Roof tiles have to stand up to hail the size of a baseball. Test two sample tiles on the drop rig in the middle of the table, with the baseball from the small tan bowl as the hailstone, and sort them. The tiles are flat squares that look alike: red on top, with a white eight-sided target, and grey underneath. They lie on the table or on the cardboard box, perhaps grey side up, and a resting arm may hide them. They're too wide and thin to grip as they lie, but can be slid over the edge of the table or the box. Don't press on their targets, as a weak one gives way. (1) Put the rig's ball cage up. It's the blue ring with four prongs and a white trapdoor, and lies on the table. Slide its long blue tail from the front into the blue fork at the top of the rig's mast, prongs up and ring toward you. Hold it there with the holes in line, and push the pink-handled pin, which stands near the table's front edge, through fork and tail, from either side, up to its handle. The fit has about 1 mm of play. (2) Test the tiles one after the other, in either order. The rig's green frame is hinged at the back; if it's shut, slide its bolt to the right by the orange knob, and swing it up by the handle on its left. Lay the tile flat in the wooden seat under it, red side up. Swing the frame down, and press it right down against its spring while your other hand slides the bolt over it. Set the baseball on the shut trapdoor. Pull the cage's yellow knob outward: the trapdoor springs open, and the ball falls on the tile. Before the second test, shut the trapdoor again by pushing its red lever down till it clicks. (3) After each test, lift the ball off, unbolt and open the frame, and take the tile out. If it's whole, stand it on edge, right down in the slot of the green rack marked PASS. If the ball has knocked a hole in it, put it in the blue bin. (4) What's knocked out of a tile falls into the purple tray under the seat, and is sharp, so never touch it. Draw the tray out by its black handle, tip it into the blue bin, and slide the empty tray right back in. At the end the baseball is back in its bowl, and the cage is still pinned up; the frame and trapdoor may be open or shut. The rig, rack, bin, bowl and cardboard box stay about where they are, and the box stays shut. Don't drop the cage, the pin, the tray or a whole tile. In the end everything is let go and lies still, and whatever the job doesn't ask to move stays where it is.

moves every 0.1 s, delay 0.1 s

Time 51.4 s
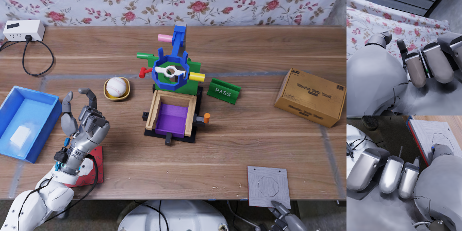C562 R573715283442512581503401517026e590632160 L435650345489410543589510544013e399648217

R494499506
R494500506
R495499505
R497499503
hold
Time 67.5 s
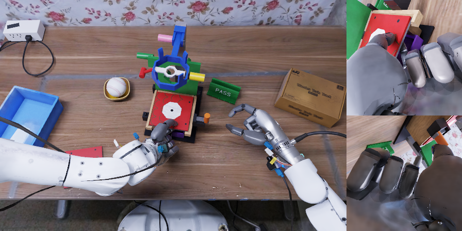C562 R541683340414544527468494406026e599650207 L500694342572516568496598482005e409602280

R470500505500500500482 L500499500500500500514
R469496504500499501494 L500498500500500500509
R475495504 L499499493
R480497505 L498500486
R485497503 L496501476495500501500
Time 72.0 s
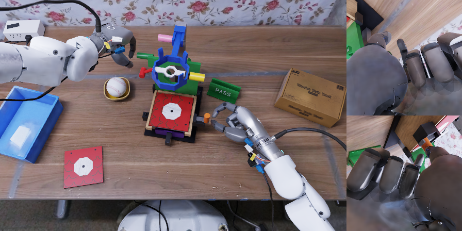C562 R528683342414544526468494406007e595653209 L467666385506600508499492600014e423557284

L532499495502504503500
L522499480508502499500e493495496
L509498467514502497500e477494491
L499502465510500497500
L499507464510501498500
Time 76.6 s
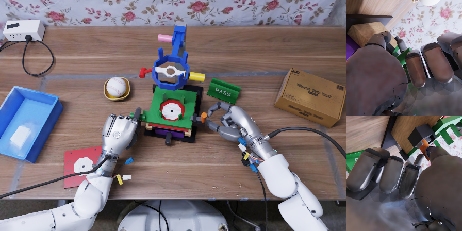C562 R524684343414544526468493406007e593654210 L470697351515560579499420561015e400638248

R495499501 L498505497
R498499501 L498505497
L498505497
R500500500 L498505497
L498505497
L498505497
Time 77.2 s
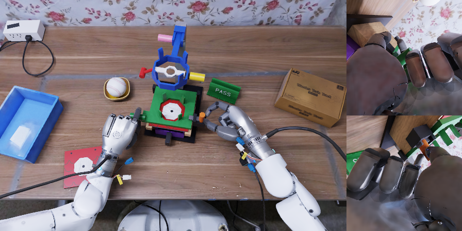C562 R523684343414544526468493406007e592655211 L470697351515560579499420561015e399638247

L498505497
R508499499 L498496497498500501500
R515499498 L498487497497500501500
R518486500 L492484499
R517474501500501498500 L488485502499500499500e486493488
R512468502 L486488504e488496486
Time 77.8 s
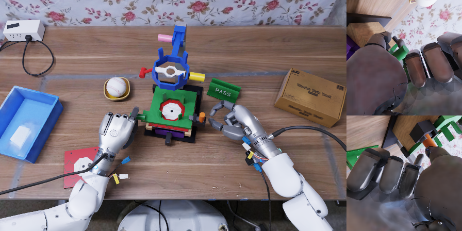C562 R527680343414544526468493406007e595653210 L467694350514563576500423564015e395634247

R508467502 L483492506498499497500
R505467503500500498500 L482495508496498495500
R504462504 L480495510495497494500
R503460504501500498500 L484494511495497493500e493497492
R503459504501501498500 L487493513494497492500e495499492
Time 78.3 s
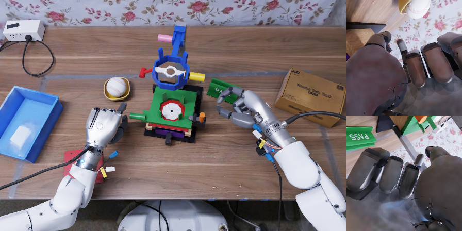C562 R530664345415546527467494406007e599650210 L459693353516568572493428569015e391632243

R502459504502500498500 L489494513493496491500
R502459504502500498500 L488494514493496490500
R503459504 L490493514494497490500
R502458504501500498500 L489493515494497491500
R501473503e509493510 L486493520492495490500
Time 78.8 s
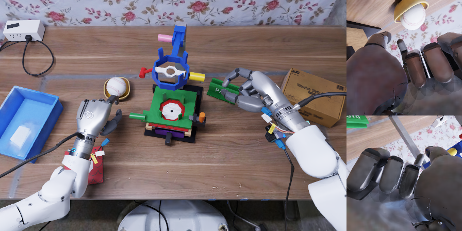C562 R531646347417548528466495406007e602648214 L453694359523574563478441578015e389630241

R501488501 L483493523490494488500
L483491524490495487500
L482491525490495488500
L482492525490494488500
L484492524492494488500e502499505
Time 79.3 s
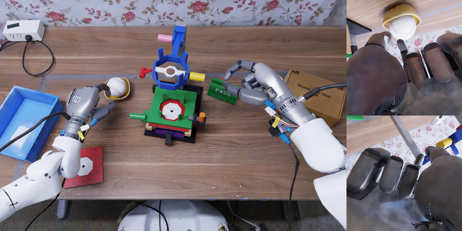C562 R531641347417549528466497406007e604647216 L445694368534580549460466585015e388627244

L490492517496497492500e502501502
L492495513495497493500
L493498512494497493500
L494496513495497493500
L495494512497497495500
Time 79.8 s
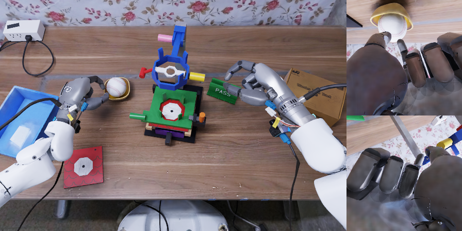C562 R532641347417549528466497406007e604646216 L440694375543580541450483585015e388626246

L496496510497498495500
L497497509496498494500
L496498510496497494500
L497497510496497495500
L498497508497498496500
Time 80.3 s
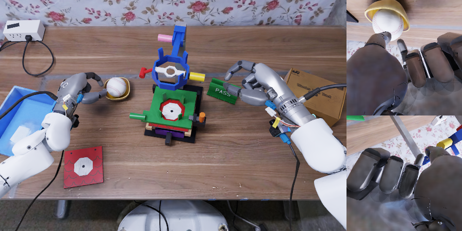C562 R532641347417549528466497406007e604646216 L439695378549579536446496584015e390626248

L498495506
L499496504
L501496503
L501496502
L500496502
L500496502
L500497502
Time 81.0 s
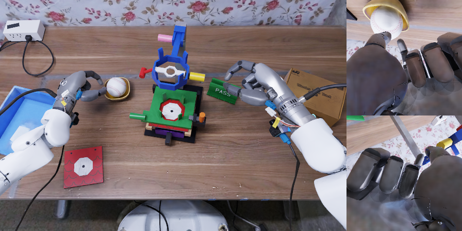C562 R532641347417549528466497406008e604646216 L438694380551579535444499583015e390626249

L500498501
hold
hold
hold
L500499500500500500540
L500500500500500500540
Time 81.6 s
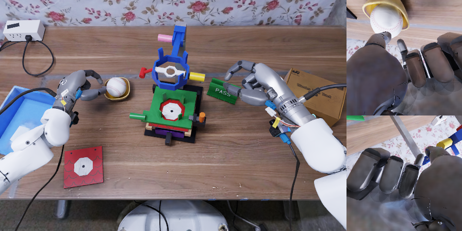C562 R532641347417549528466497406008e604646216 L438694380551578535444499583024e390626249

L500500500500500500540
L500500500500500500536
L500500500500500500524
L500500500500500500508
hold
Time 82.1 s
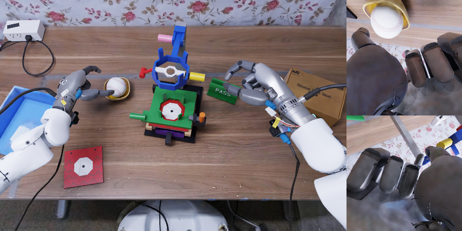C562 R532641347417549528466497406008e604646216 L438694380551578535444499583085e390626249

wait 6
L503504501
L506508502
L510513503
L511516504
L507512503
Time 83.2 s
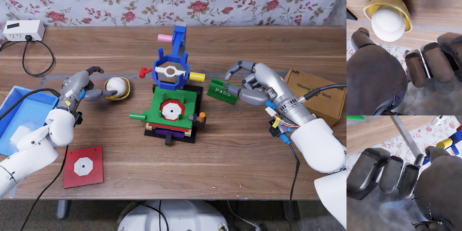C562 R532641347417549528466497406008e604646216 L441696381551578535444499583085e392628251

L506510502
L505510503
L507510502
L504507501
L503506501
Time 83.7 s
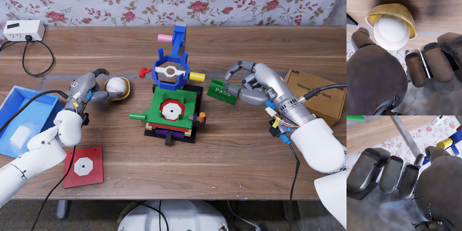C562 R532641347417549528466497406008e604646216 L444701382551578535444499583085e396631253

L504506502
L505508501
L505508501
L504507501
L502504501
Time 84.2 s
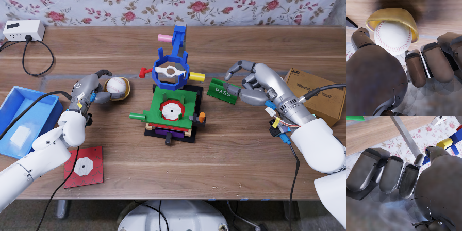C562 R532641347417549528466497406008e604646216 L446704383551578535444499583085e399632254

L501502500
hold
hold
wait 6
L500501500500500500463
L499500500500500500463
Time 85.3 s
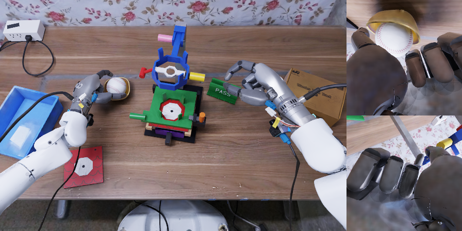C562 R532641347417549528466497406008e604646216 L446704384551578535444499583076e399633254

L499500500500500500485
L500500500500500500489
L500500500500500500489
L500500500500500500489
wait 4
L500489500
L500478500
L501468502
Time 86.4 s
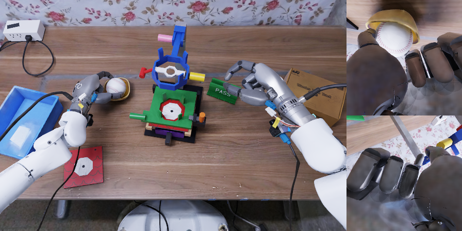C562 R532641347417549528466497406008e604646216 L446703383551579535444499583064e398632254

L502463504
L502475503
L502488502
L502496501
L501497501
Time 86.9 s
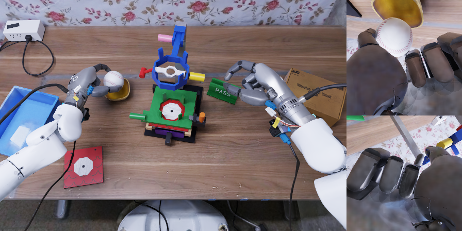C562 R532641347417549528466497406008e604646216 L446694383551579535444499583064e394628253

L500498501
L500498501
L500498501
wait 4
L504488497500503500490
L508476494500505499490
L513458491500508499490
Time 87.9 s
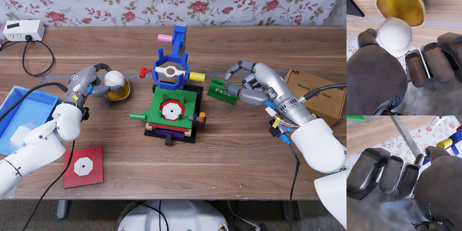C562 R532641347417549528466497406008e604646216 L447691382552579534446499584064e393626252

L517447488500510499490
L519441487501511500490
L519440486502510500490
L519442485501510499490
L519443484501511499490
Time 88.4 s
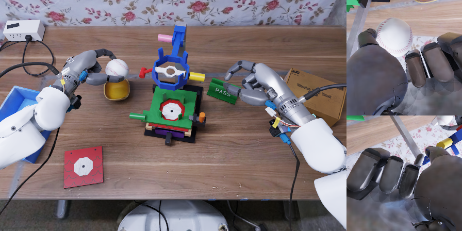C562 R532641347417549528466497406008e604646216 L455667376558578524461501592064e384615249

L520443484502511499490
L520443483502510500490
L522445482501510500490
L523445482501510499490e496487498
L525447481501511499490e498491500
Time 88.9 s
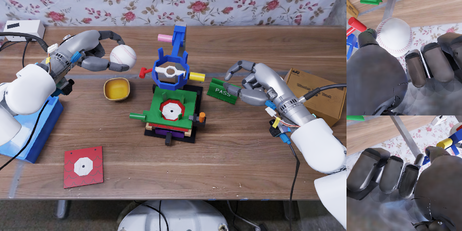C562 R532641347417549528466497406008e604646216 L465641366562577513478501598064e379605247

L527449480501511499490
L534454479501511499490
L539457480502511500490
L540472484501511500490
L535484490501509499490
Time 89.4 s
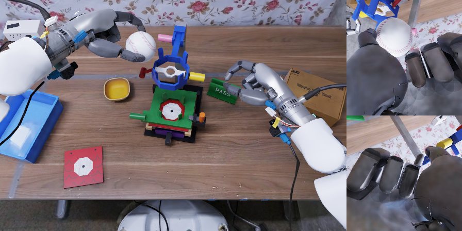C562 R532641347417549528466497406008e604646216 L481619356564577501497500600064e380601250

L528493494500506499490
L521497496500505500490
L514498498500503500490
L509504500500502500490e505508505
L507510500500502500490
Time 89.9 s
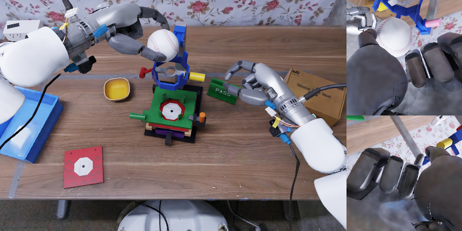C562 R532641347417549528466497406008e604646216 L492615353564576496507499600064e383602256

L506512500
L504510500499501500490
L504509500
L504509500499502500490
L504510500
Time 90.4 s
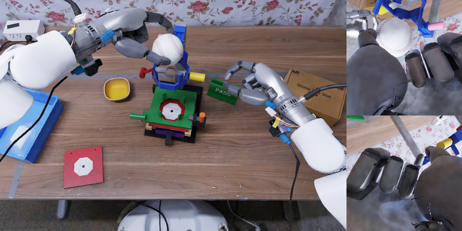C562 R532641347417549528466497406008e604646216 L495618353564576494510499600064e385605257

L503510500
L502507500
L501504500
L500502500
hold
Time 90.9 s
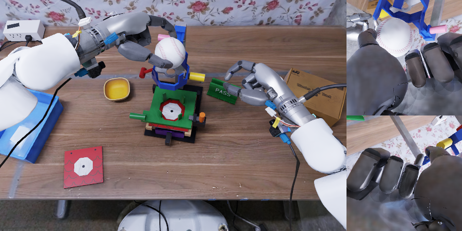C562 R532641347417549528466497406008e604646216 L496621353564576493511500599064e386606258

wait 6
L500506501
L501512500
L501511499
L501509499
L500507500
L500508500
